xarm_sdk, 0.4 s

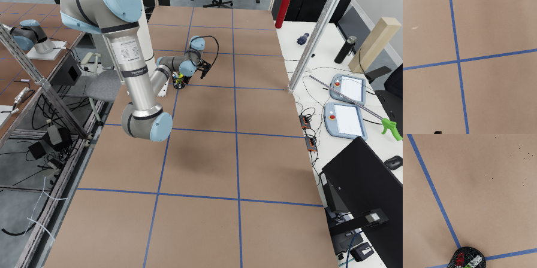R 292 -100 143, -19 27 -94, -36 -91 -19, 88. L 470 742 290, 10 4 -99, -16 -99 -5, 88. Camera 420 -1129 1010, -3 57 -82, 100 6 1
right.set_servo_cartesian([292.0, -100.1, 143.5, -168.6, 15.7, -18.6])
right.set_gripper_position(850)
left.set_servo_cartesian([470.4, 742.3, 290.1, -177.1, -5.3, -9.4])
left.set_gripper_position(850)

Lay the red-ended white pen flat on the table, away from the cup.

right.set_servo_cartesian([182.9, -12.8, 165.3, -168.4, 23.9, -23.3])
